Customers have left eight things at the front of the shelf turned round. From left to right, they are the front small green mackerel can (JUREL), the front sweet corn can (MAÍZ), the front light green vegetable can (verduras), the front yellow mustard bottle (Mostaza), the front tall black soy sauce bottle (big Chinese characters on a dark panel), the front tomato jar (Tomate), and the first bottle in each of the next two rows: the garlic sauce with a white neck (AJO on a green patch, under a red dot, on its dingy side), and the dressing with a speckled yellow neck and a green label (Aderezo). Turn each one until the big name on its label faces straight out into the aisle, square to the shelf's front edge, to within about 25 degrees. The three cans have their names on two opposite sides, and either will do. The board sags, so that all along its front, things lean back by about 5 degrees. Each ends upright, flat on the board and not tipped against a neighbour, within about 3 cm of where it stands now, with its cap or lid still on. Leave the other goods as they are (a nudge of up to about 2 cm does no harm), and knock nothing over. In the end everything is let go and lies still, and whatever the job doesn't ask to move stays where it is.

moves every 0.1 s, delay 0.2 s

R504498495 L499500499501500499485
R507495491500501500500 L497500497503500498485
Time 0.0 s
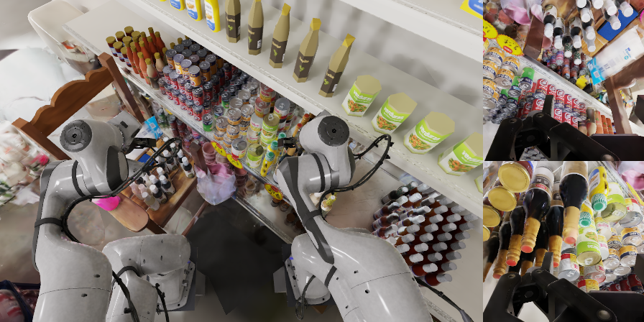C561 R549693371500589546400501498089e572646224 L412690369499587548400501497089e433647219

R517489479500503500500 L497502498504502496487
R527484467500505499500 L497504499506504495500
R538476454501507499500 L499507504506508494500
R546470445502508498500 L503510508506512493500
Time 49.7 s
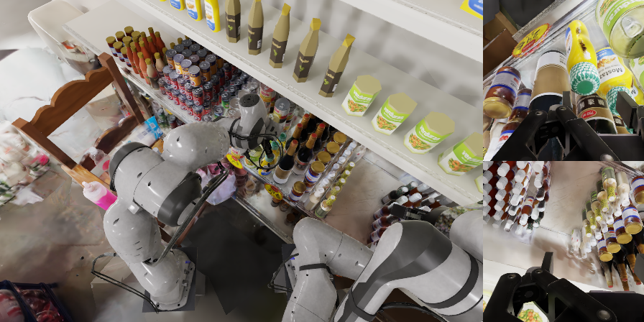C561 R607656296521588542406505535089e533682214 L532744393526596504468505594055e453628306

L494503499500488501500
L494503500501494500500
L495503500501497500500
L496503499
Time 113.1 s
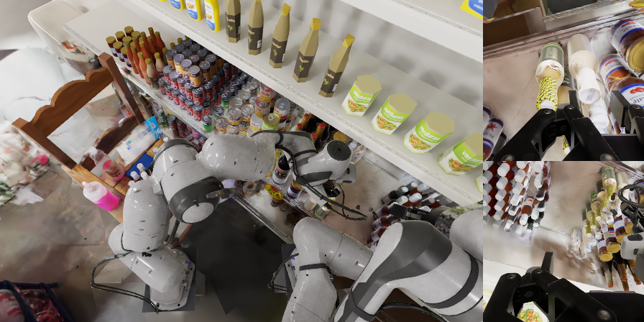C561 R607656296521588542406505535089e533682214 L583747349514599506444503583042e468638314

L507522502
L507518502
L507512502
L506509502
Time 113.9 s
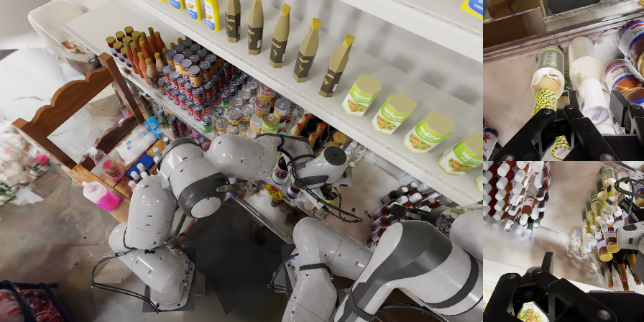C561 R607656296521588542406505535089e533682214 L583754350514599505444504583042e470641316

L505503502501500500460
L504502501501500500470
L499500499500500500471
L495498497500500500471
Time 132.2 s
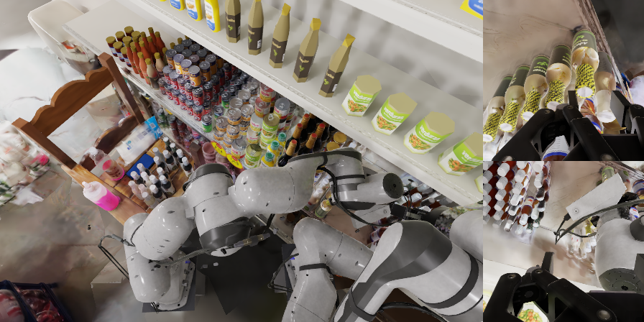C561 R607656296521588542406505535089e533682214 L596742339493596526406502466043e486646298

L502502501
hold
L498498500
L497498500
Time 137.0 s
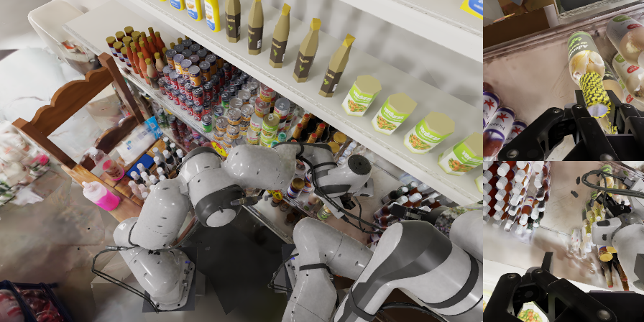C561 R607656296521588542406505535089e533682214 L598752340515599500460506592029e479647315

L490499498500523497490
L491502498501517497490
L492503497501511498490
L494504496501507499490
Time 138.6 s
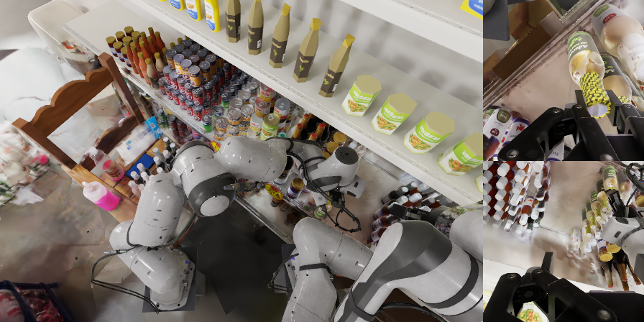C561 R607656296521588542406505535089e533682214 L595753340518598495487508599029e475646318

hold
hold
L501502500
L502501500
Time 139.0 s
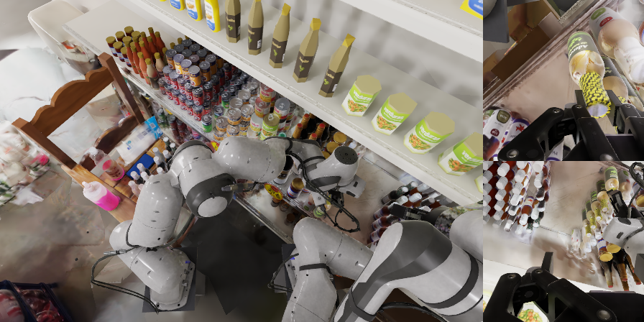C561 R607656296521588542406505535089e533682214 L595752341518598495487507599029e475645318

L502501501
L502501501
L502501501
L502501500
L502501500
L502501500
L503501500
L503502500
L505503500
L506505500
L507506501
L508506501
L508505502
L508504502
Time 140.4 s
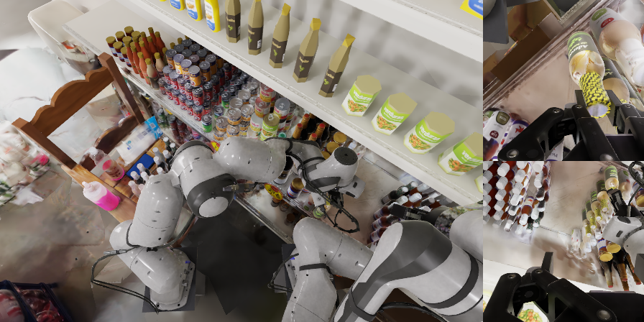C561 R607656296521588542406505535089e533682214 L595754340518598495487507599029e476646318

L506503502500500500514
L505503502500500500514
L504503502500500500514
L504503502500500500509
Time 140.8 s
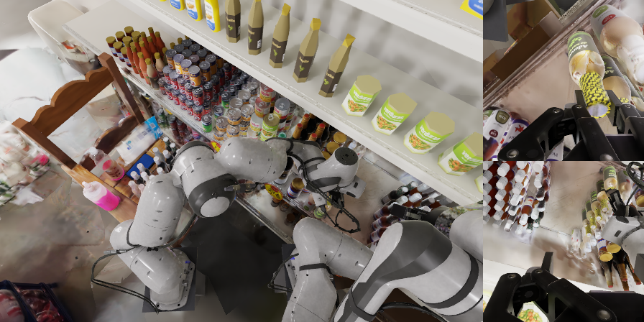C561 R607656296521588542406505535089e533682214 L596754341519598495487507599034e476646318

L502502501
L500500501
L497492501
L495485501
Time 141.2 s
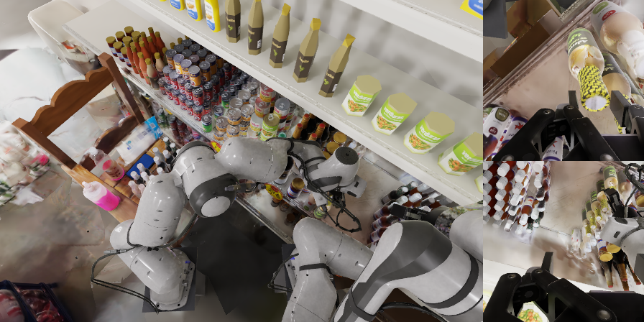C561 R607656296521588542406505535089e533682214 L597754341519598495487508599043e476647318

L491477500501500500500
L487471499502500500500
L477466500503495501500
L466464500503491501500
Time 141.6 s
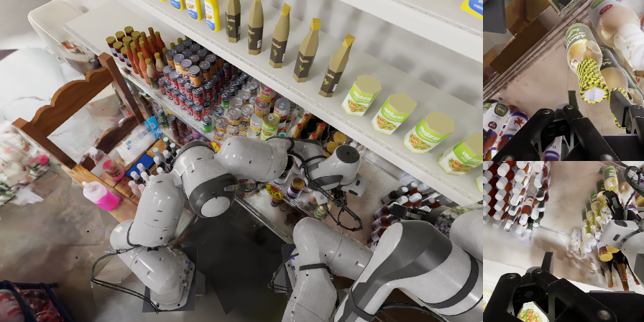C561 R607656296521588542406505535089e533682214 L598750342521598496487507599043e475645317

L448464502502480504540
L433465504501472506540
L420465506500464509540
L411466508499459511534
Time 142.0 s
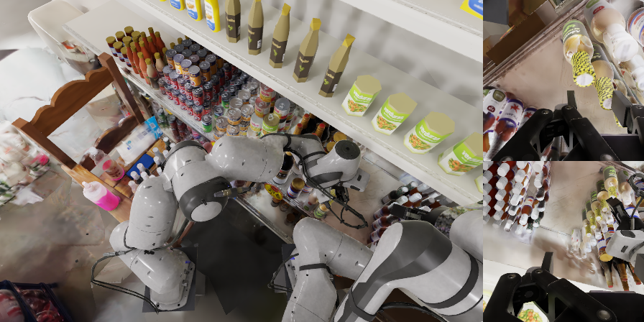C561 R607656296521588542406505535089e533682214 L593740344522598501473505596055e470639312

L413469507499460511525
L418472506499462510517
L433480502499470508508
L445487500499476507500
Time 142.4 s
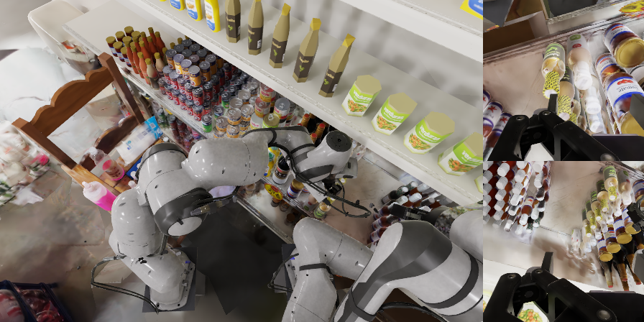C561 R607656296521588542406505535089e533682214 L574729348512599506439503579089e460630303

L461496497499485505500
L471501496499490504500
L478504496499494503500
L481505496499496503500
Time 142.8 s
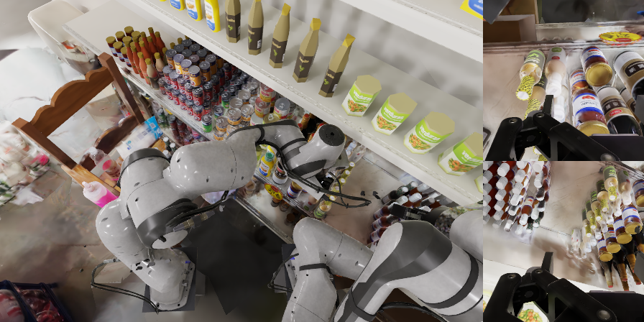C561 R607656296521588542406505535089e533682214 L565725349508599507427501568089e455626298

L482504497499496502500
L483503497499496502500
L485502498500497502500
L489500498
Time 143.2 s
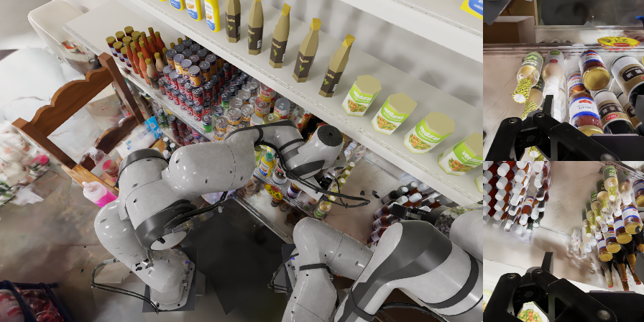C561 R607656296521588542406505535089e533682214 L563726349507600506425501566089e454626297

L495499497
L499499498
hold
L502501500
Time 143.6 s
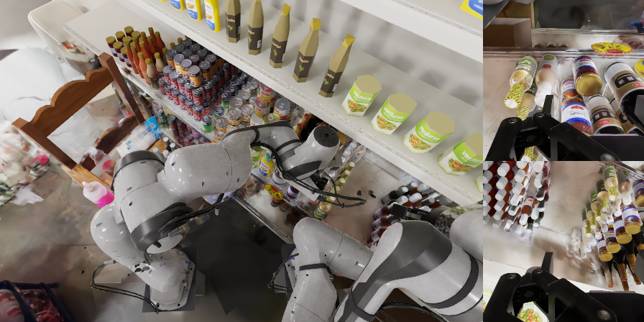C561 R607656296521588542406505535089e533682214 L560726349505600507424500565089e453625296

L502501501
L502501501
L502501501
L502501501
L502501501
L502501501
L502501501
L502501501
L502501501
L502500501
L502500501
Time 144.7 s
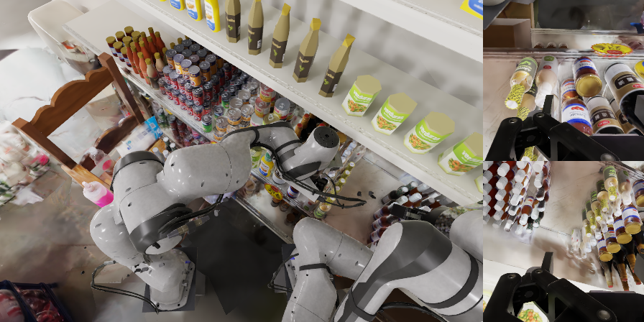C561 R607656296521588542406505535089e533682214 L560726348505600507424500565089e453625295

L502499501
L502499501
L502499501
L502499501
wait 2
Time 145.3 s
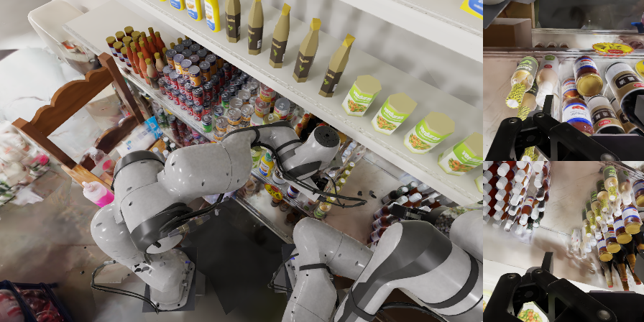C561 R607656296521588542406505535089e533682214 L560726349506600507424500565089e453625296

done
